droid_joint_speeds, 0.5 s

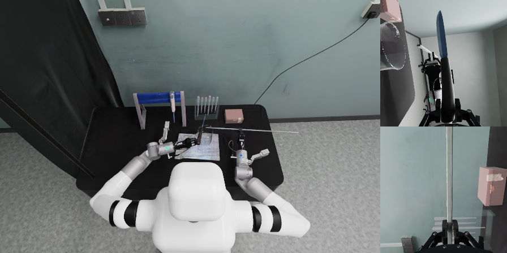R joints 2 46 -34 -109 135 -42 12, 515 -259 173, 100 -4 1, 1 1 -100, 8. L joints -25 39 42 -96 -122 38 -9, 417 -14 218, 28 -96 1, -9 -2 100, 23. Camera -136 5 1222, 54 2 -84, 3 -100 0

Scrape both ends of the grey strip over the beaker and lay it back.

[-0.14, -0.04, -0.09, -0.12, -0.11, -0.16, 0.07, 0.97, -0.07, 0.14, -0.02, 0.00, 0.21, 0.18, -0.16, 0.82]
